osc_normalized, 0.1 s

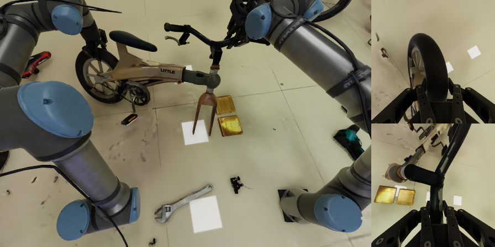R 699 -130 310, 11 35 -93, 93 28 22, 36. L 720 488 226, 3 10 -99, 93 -37 -1, 57. Camera 104 81 814, 37 -2 -93, -2 -100 1

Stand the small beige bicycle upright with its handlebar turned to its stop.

[-0.016, 0.016, 0.024, 0.007, -0.019, 0.024, 1.00, -0.016, 0.005, 0.010, -0.008, -0.018, -0.001, 0.62]
